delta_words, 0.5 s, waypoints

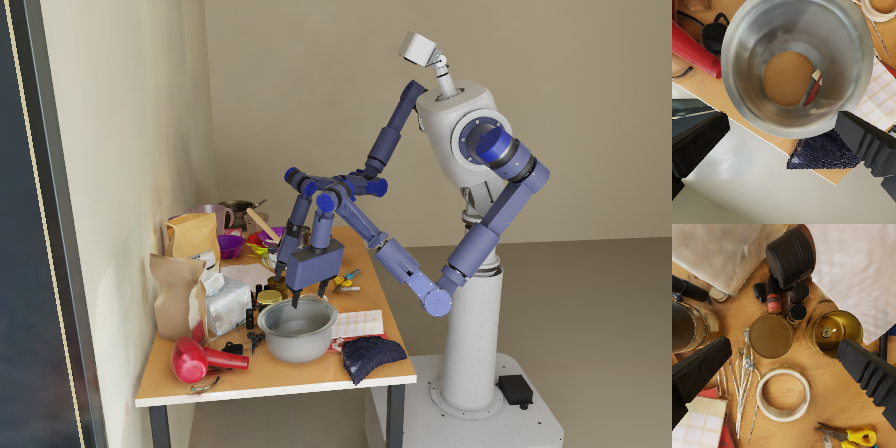R -176 788 1738, -34 94 -1, -1 0 100, 82. L -70 717 1416, -18 97 19, 73 0 68, 81. Camera 902, 0 34 94, 100 0 0

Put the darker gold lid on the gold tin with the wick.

R right 33 up 27 away 102 tipaway 1 open 1 L away 3 tipaway 0 open 1
